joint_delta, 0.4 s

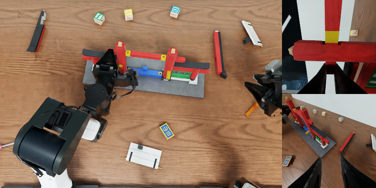R joints -32 73 53 -42 -57 -57, 307 -277 219, 67 56 -49, 64 -77 1, 34. L joints -24 109 28 81 -15 88, 422 124 153, 99 -12 0, 0 -1 -100, 16. Camera 31 37 885, 33 -1 -94, 1 -100 1

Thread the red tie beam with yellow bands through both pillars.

R500500500500500500501 L496502501500498503497
